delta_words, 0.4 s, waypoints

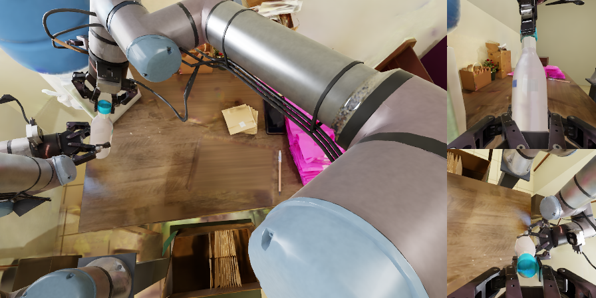R -289 497 339, -42 89 -18, -88 -45 -14, 33. L -340 631 317, 89 25 37, 39 -1 -92, 53. Camera 747, 4 91 41, 100 -4 0

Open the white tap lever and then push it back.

R left 5 down 12 near 2 tipnear 1 cw 1 tipright 1 close 33 L close 41
